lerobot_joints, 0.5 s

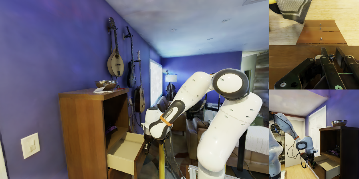R joints -14 -22 1 -167 -1 155 -15, 370 -83 151, 18 -4 -98, -6 100 -5, 20. Camera 121 604 702, 43 -90 -12, -90 -42 -4
{"j1.pos": -13.9, "j2.pos": -22.3, "j3.pos": 1.3, "j4.pos": -167.0, "j5.pos": -0.5, "j6.pos": 154.7, "j7.pos": -14.6, "grip.pos": 24}

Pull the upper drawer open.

{"j1.pos": -13.4, "j2.pos": -21.8, "j3.pos": 1.0, "j4.pos": -166.5, "j5.pos": 0.0, "j6.pos": 154.9, "j7.pos": -14.9, "grip.pos": 40}
